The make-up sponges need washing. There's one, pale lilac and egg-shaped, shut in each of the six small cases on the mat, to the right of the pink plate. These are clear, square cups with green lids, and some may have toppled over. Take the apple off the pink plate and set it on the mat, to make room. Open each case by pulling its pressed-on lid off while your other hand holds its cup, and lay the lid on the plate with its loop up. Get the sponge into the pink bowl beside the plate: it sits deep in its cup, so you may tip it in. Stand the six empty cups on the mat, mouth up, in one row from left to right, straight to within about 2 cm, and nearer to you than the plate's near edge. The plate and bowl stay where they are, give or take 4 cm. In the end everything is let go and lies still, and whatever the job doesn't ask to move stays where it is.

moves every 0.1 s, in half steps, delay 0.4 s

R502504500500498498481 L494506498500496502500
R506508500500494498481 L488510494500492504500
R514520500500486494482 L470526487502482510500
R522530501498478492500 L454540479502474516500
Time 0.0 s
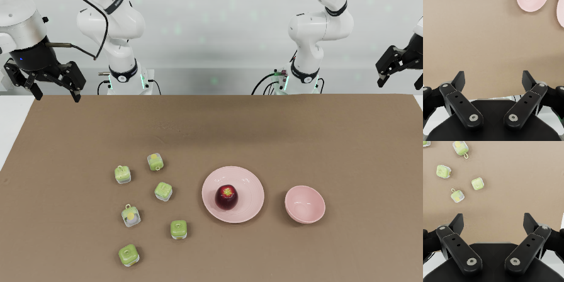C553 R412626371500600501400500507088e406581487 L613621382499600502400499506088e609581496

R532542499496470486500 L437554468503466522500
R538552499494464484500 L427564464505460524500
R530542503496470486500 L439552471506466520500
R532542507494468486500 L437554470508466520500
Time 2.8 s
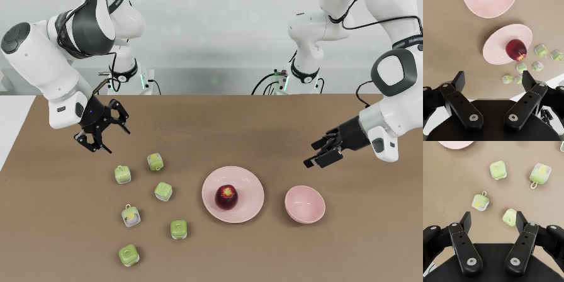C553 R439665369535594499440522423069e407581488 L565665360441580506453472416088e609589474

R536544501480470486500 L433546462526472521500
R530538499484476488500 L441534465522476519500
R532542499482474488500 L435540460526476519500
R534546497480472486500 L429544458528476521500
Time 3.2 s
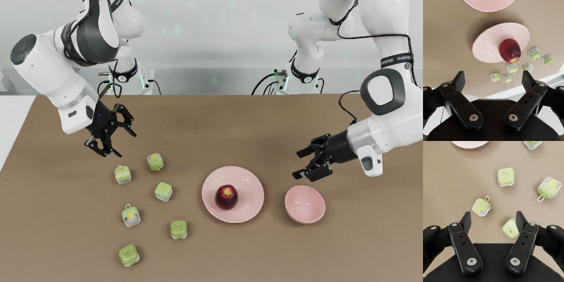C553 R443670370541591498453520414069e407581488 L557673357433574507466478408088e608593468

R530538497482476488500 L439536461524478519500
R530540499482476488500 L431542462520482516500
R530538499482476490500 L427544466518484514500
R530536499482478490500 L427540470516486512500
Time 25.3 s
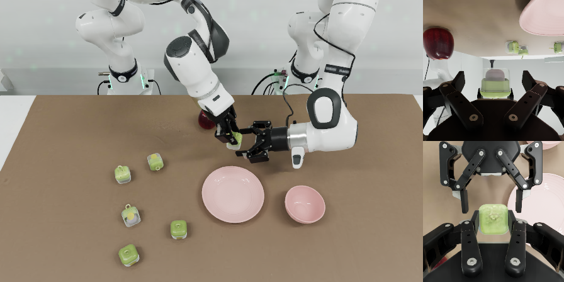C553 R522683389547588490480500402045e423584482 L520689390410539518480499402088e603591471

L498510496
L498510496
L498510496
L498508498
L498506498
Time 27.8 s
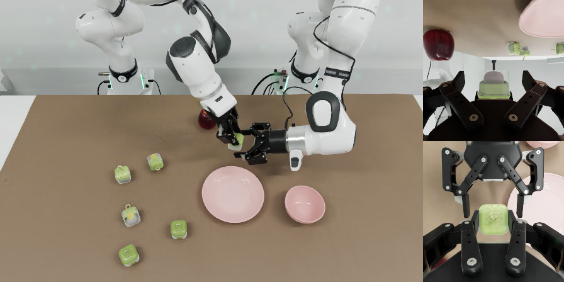C553 R523683389545589490478500402045e424585481 L520690389410539520478500402088e603592469

hold
L502498500500500500460
L502498500500500500460
L502498500500500500460
L500498502500500500460
L500498502500500500468
L500498502500500500473
L500498502500500500476
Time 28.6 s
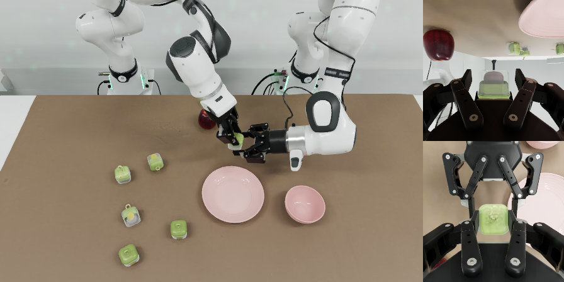C553 R523683389545589490478500402045e424585481 L520690389410539520478500402061e603592469

L500498502500500500476
L500498502500500500476
hold
hold
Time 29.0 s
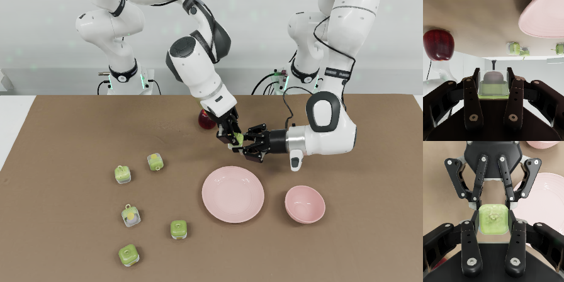C553 R523683389545589490478501402045e424585481 L520690389410539520478500402044e603592469

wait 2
R500492500 L500500502
R500486500 L500502502
R500466500 L500508502
R500450500 L500514502
R502440490498502496490 L514516498
R504438482500504496490 L526520497
R509466462500506492490 L550516487
R513498448504508490490 L573512476
R513516450506506490490 L571510476
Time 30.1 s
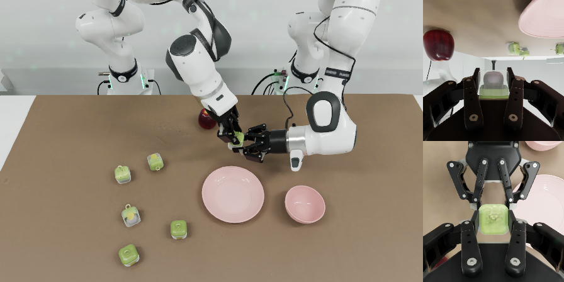C553 R523680388545589491479501402045e423585481 L520690389410539520478500402044e603592469

R525540441508506486490 L571506460498498502490
R536554431508506482490 L567504450
R542562419506506480490 L567502440498498502490
R536550431504504482490 L549506447
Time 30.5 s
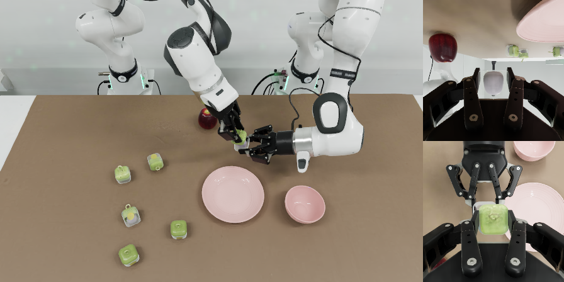C553 R524674384547587489478500403045e423585480 L527691388410540520479501402044e605593469

R538550431504504482490 L548510437500498502490
R540548431504504482490 L546512429500496502490
R542550427502504480490 L550512417
R537540441502504482490 L542514429
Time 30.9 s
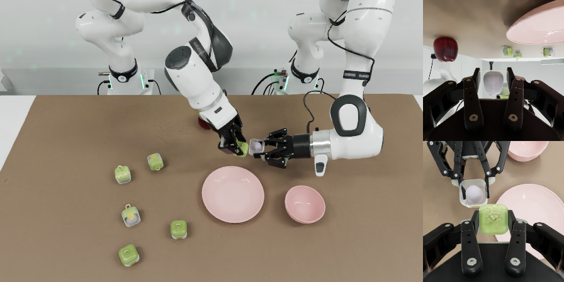C553 R526681376551586490475504403045e425589473 L537689383410540518481500402044e608593468

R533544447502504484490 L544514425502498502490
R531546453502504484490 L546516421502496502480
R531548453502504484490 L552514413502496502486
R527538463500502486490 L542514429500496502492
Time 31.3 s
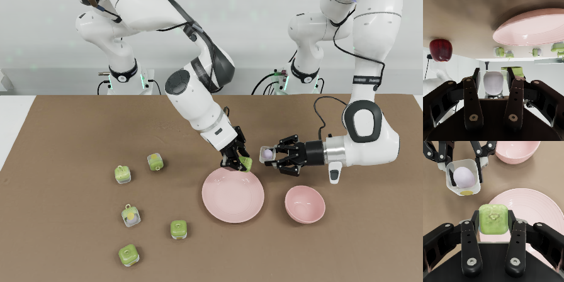C553 R529688367555583491474507404045e428595464 L545688374410540515483500401043e610595465

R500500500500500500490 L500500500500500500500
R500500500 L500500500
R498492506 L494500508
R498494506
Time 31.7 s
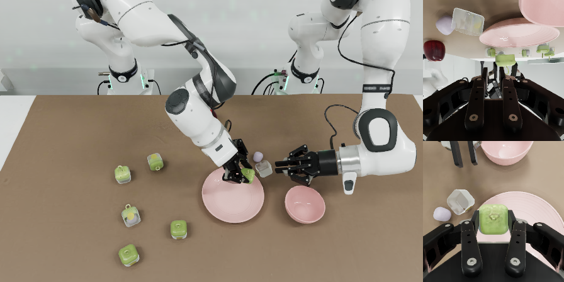C553 R531695362557581492473510404045e429601457 L552688365409540513486500401021e613599460

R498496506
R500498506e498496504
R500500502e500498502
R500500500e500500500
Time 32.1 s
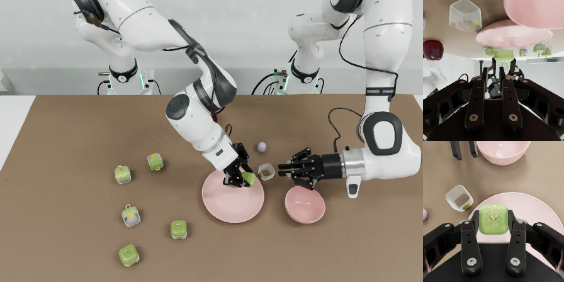C553 R531696360558581492473509404045e430603455 L553687363409539513486500401021e613601458

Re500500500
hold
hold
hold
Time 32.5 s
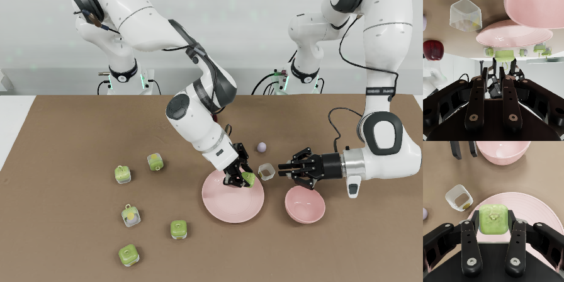C553 R531696360557581492474509404045e430603455 L553687363409540513486500401021e613601458

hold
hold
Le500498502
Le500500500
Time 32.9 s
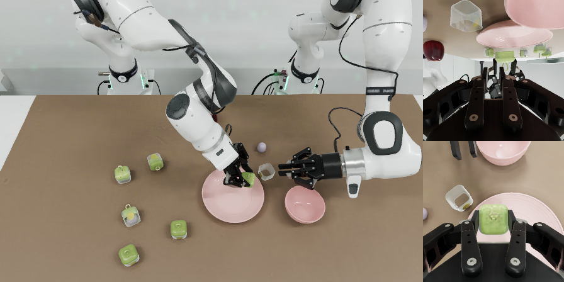C553 R531696360557581492474509404045e430603455 L553687364409540513486500401021e613600459

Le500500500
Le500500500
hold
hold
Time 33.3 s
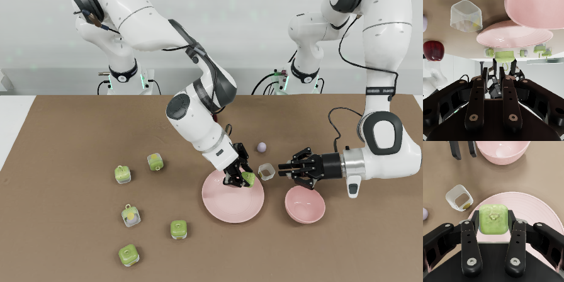C553 R531696360557582492473509404045e430603455 L553687364409540513486500401021e613600459

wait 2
R504504498498500496490 L498502506500498496540
R508508494 L498504512500498494540
R512520490500500492490 L495508530502492484539
R516532486500502490490 L493514546505488476525
R518548484500502488490 L490520568505480466511
R520556480498502486490 L488520586505474458500
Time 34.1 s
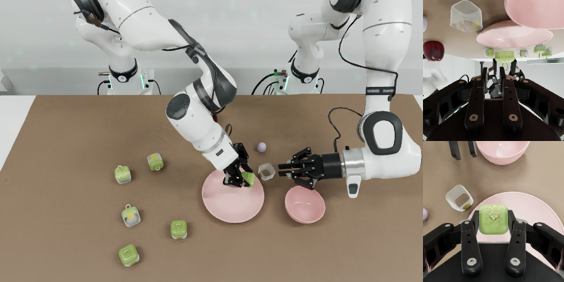C553 R531696360557582492473509404045e430603455 L553687364409540513486500401029e613600459

R518556482498500488490 L490522600503470454500
R514552484496500488490 L491520608503468454500
R512536486496500490490 L495522612501466454500
R510522488496500490490 L497524612501466454500
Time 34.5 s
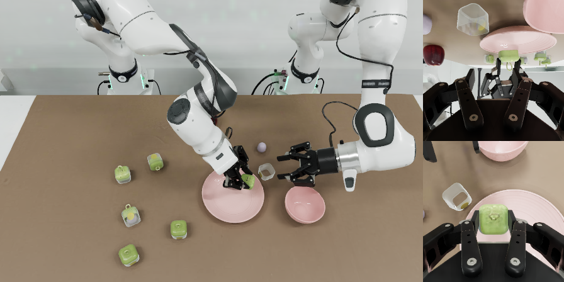C553 R532701360558581492472511405045e430605454 L551689367413549510490503401061e610596465

R510508490496500492490 L497528606499468460500
R508498492496500492490 L500528596499472466500
R508494492496498492490 L504528582499478472500
R508496492496498492490 L508528566499482478500
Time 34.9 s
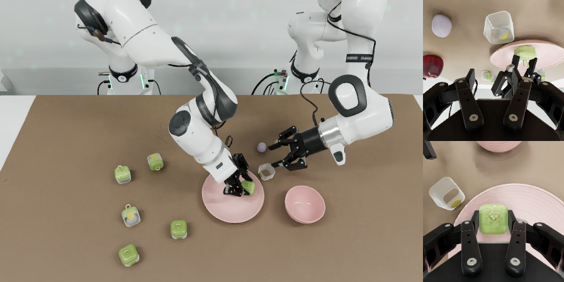C553 R533709359559581492472511405045e431609450 L548692379425566499506505400061e605586481

R508496494496498492490 L509526552498486484500
R508498494496500492490 L507524540498488486500
R506498494498500492490 L505520532498490490500
R506498494498500492490 L503514528498492492500
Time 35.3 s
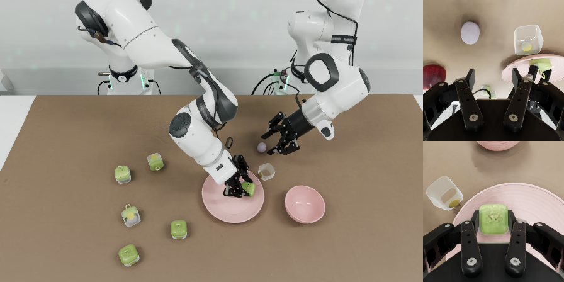C553 R533710359559580492472511405045e432610450 L546695392437577490519503402061e603581496

R506498494498500492490 L502508520498492494500
R506498494498500492490 L502508520498494496500
R506498494498500492490 L502508520498494496500
R504500494496498494490 L499512522498494496500
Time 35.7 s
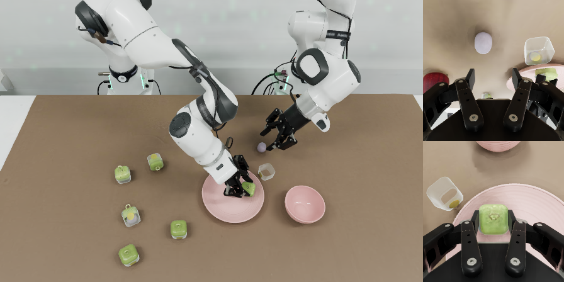C553 R533710359559580492472511405045e432610450 L547699397442581487523502403061e603580501

R502502496 L500510518498494498500
R502502498 L498506516498494498500
L498500510498494500500
R504498500498500498514 L498498508498494500500
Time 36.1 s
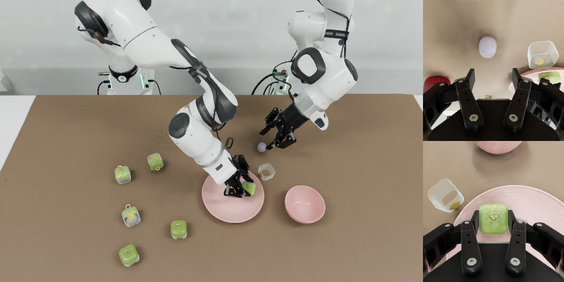C553 R533709358561579492472512405045e431610449 L547700399444582487524501403061e603580502

R504498500500500498509 L498498506498494500500
R502500500500500500509 L498498508498494500500
L498498508498494500500
L498498508498494500500
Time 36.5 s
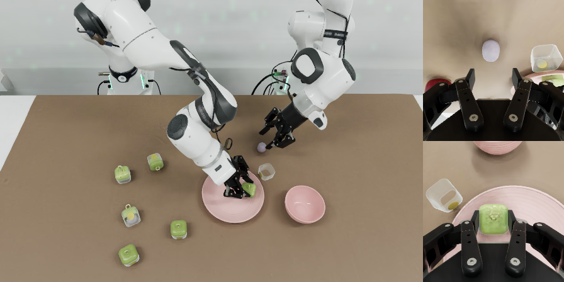C553 R533709358561579492472511405045e431610449 L547702400444582487524501403061e603580502

L498498508498494500500
L498498508498494500500
L498498506498494500500
L500496504
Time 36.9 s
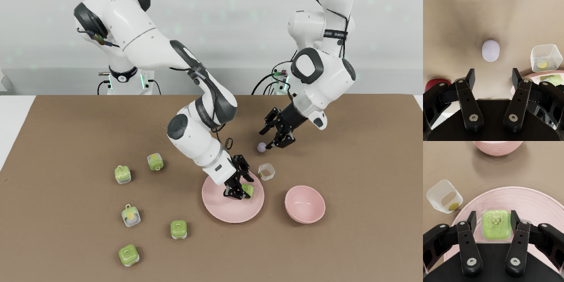C553 R534709358562578491472511405054e431610449 L547702400444582487524501403061e603580502

L502496502
hold
hold
hold
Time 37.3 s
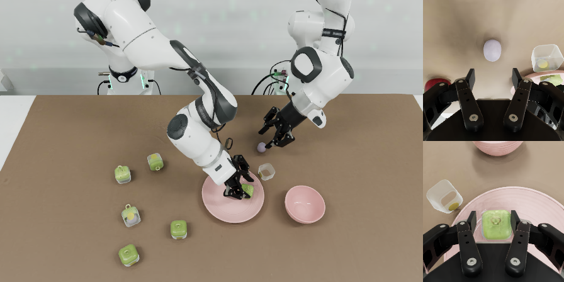C553 R534709358562578491472511405054e431610449 L546702401445582486525500403061e603580503

hold
hold
hold
L502508498
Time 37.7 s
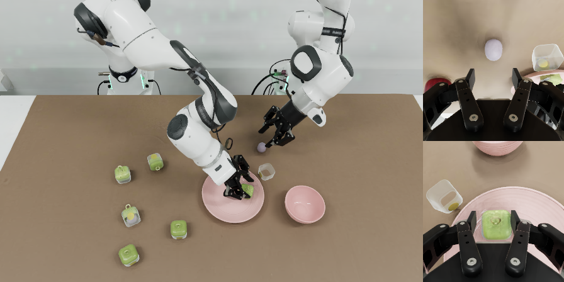C553 R534709358562578491472511405054e431610449 L547701402445582485526500403061e603580504

L502514498
L500532498
L500544498
L500548496
L498552494
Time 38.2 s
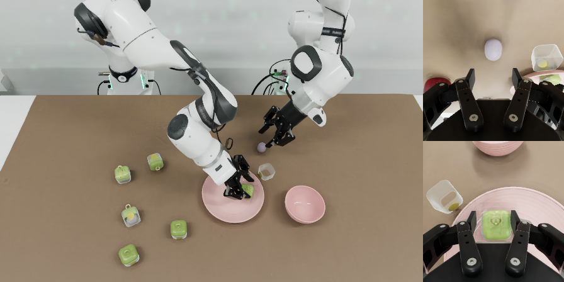C553 R534709358562578491472511405054e431610449 L547701402445582485527500404061e603580504

L496552490
L494550488
L494546488
L492544488
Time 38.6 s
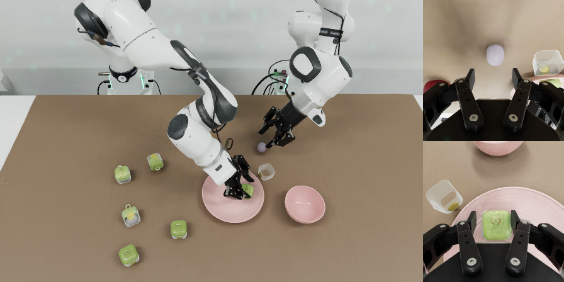C553 R534709358562578491472511405054e431610449 L547704403445582484529500404061e602580503

L492536486
L490534486
L490534486
L490532484
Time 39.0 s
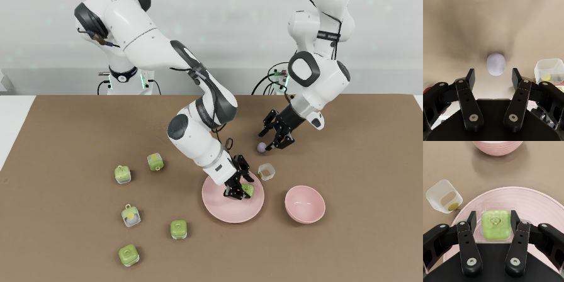C553 R534709358562578491472511405054e431610449 L548708403445582484529500404061e602581500

L490530484
L488526484
L488522484
L488520482
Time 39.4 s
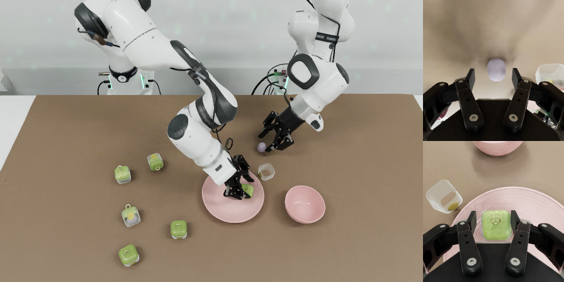C553 R534709358561578491472511405054e431610449 L548710403445582484529501404061e601581499

L488518482
L488518482
L488518482
L488518482
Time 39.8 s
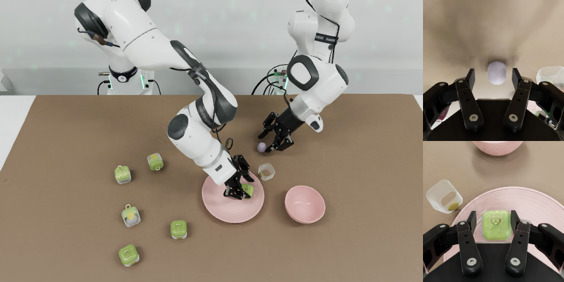C553 R534709358562578492472511405054e431610449 L548711404445582484529501404061e601581498

L488518482
L488518484
L492518488
L494514494
L498506498
hold
L502494502
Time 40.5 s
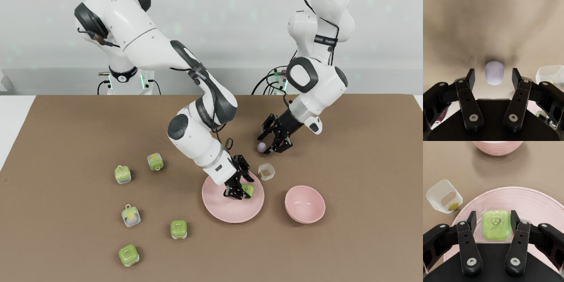C553 R534709358562578492472511405054e431610449 L547713402445582485527500404061e601582496

L504492502
L504492504
L504494504
L504494504
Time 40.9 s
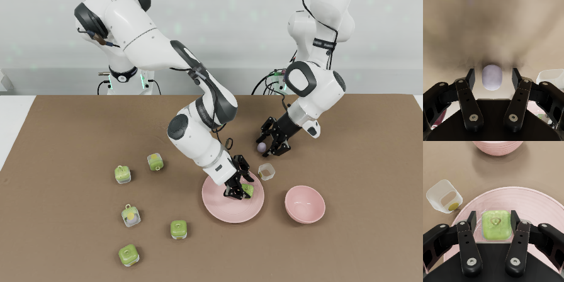C553 R534709358562578492472511405054e431610449 L546715401445582485526500404061e600582492

L504494504
L504494504
L504494504
L504494504
L504494504
L504494504
L504494504
L502494504
L502494504
L502494504
L502494504
L502494504
L500494506
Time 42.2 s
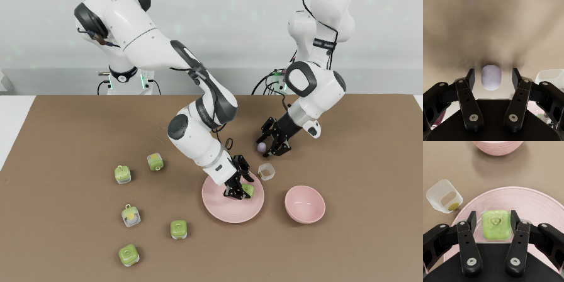C553 R534709358561578492472511405054e431610449 L547714401445582485527500404061e600582492

L500494506
L500498506
L502500506
L502500506
L502500506
L502500506
L502500506
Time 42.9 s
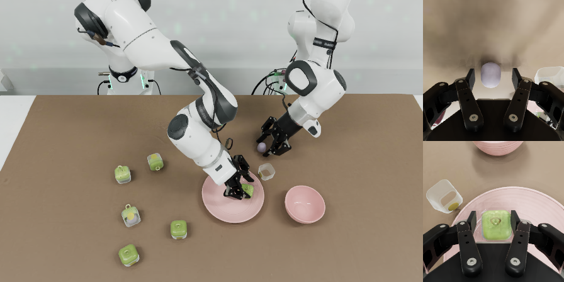C553 R534709358561578492472511405054e431610449 L547714401445582485526500404061e600582493

L502500506
L502500506
L500500506
hold
L500500502500500502460
L498500500500500502460
L498500500500500502460
L498500500500500500466
L498500500500500500482
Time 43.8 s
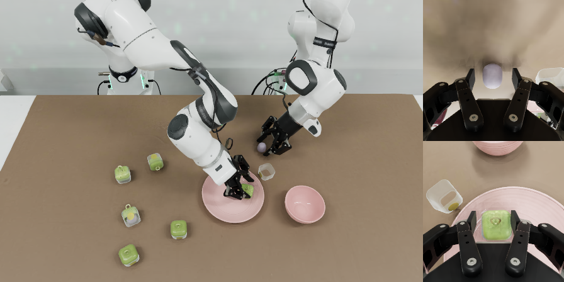C553 R534709358561578492472511405054e431610449 L547714401445582485527500404059e601582494

L498500500500500500483
L498500500500500500483
hold
hold
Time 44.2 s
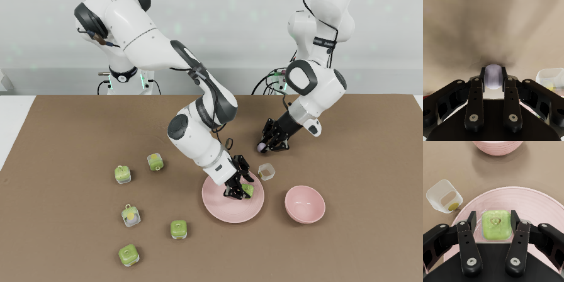C553 R534709358561578492472511405054e431610449 L547714401445582485527500404026e601582494

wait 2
L500488498
L500474498
L502446492
L506422486
L519406462
L533398439
L544418417
L548446407
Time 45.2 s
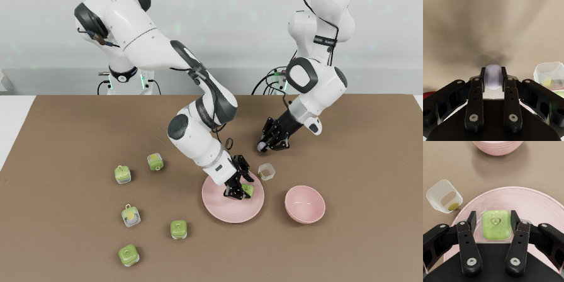C553 R534709358561578492472511405054e431610449 L546710401445582483527499404026e601581496

L546470403506502498490
L534494423508502498490
L532510417508502496490
L534520407508502496490
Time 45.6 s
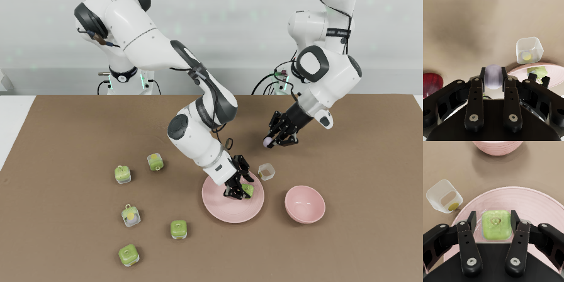C553 R534709358561578492472511405054e431610449 L550695393444581482527498404026e603580502

L539522395508502496490
L534524409508502496490
L538526405510500496490
L540528401510500496490
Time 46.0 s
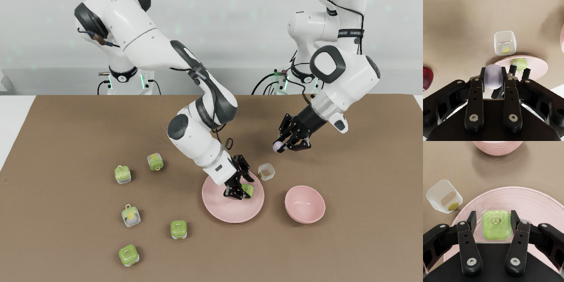C553 R534709358561578492472511405054e431610449 L555689384443580481527497404026e604581499

L545528393508500496490
L538528407508502496490
L540532403508502496490
L542532401508502496490
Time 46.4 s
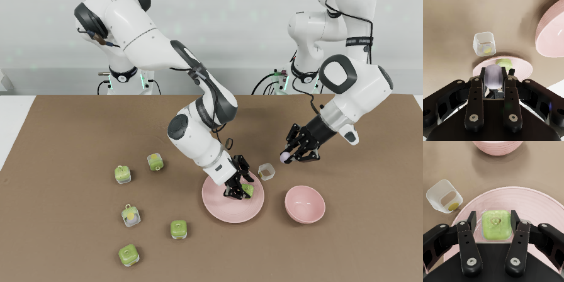C553 R534709358561578492472511405054e431610449 L559689373443580482527497404026e605583490

L547532393508502494490
L540532413508500494490
L540544413508500496490
L540554417508500496490
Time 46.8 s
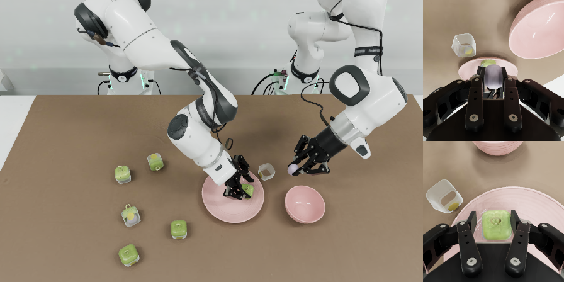C553 R534709358561578492472511405054e431610449 L563688362443580482527497404026e606586482

L536554431508500496490
L531566445508502494490
L527572459508502494490
L523574469508502494490
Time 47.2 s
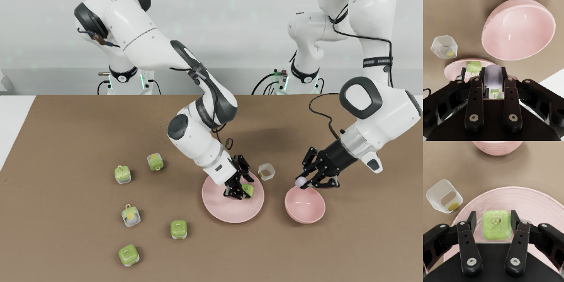C553 R534709358561578492472511405054e431610449 L567689351443580482527497404026e607590473

L521572474506502494490
L523566477504502494490
L523558477502502494490
L521554476
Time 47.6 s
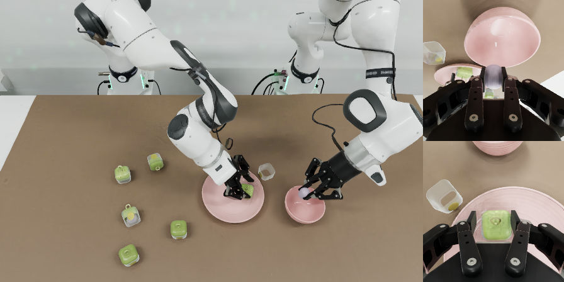C553 R534709358561578492472511405054e431610449 L569694346443580482528498404026e607594467

L521552478
L519552478
L519554478
L517548478
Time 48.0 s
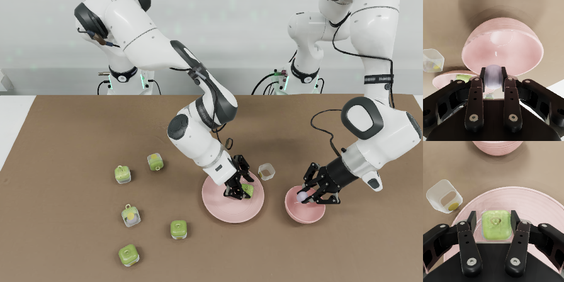C553 R534709358561578492472511405054e431610449 L569699346443581484527500404026e607596464

L515542478
L515536478
L515534478
L515532478
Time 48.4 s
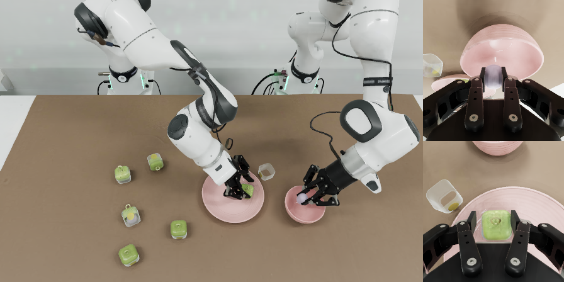C553 R534709358561578492472511405054e431610449 L570701346444581484527500404026e607596463

L512530480
L510526482
L510524484
L510520488
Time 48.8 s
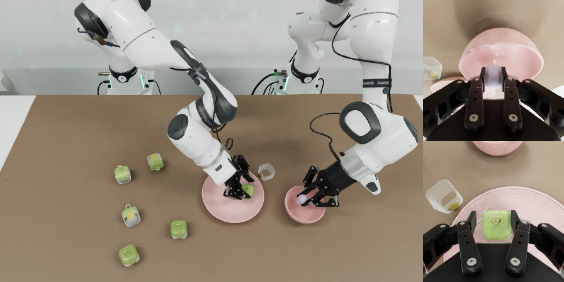C553 R534709358561578492472511405054e431610449 L570703345444581484527500404026e607597463

L508516492
L504510496
L502506498
L502504498
